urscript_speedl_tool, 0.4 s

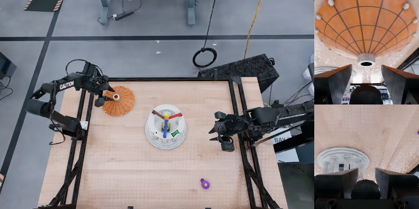R 239 889 228, -60 79 -9, 5 -8 -100, 30. L -282 966 490, 65 76 -1, 2 0 100, 52. Camera 1040, -2 91 41, 100 2 0

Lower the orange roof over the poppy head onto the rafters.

speedl(in_tool([0.000, 0.000, 0.000, 0.00, 0.00, 0.00]), a=5) # right
rq_move(157) # right
speedl(in_tool([-0.001, 0.000, 0.030, 0.00, 0.00, 0.00]), a=5) # left
rq_move(87) # left
